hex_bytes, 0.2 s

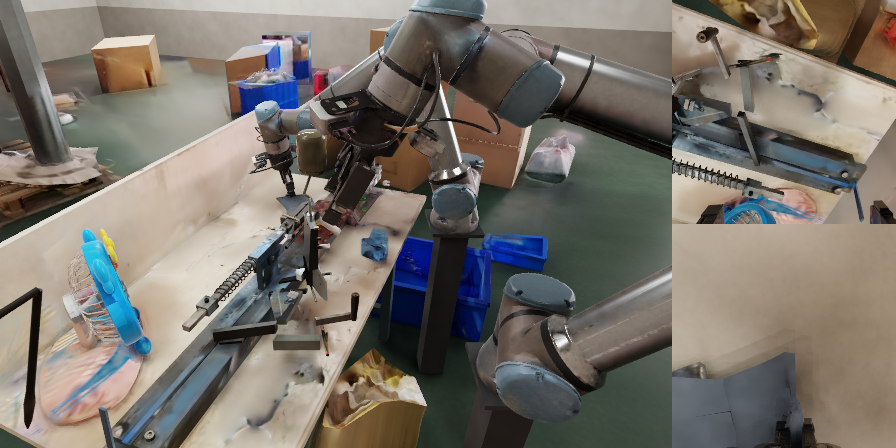R -150 666 1326, 18 97 15, -29 -9 95, 9. L -9 303 558, -47 88 2, -3 1 -100, 87. Camera 717, 0 51 86, 100 -1 0

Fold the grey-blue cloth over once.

8068018028107FD7FBB4580080080080080080000C
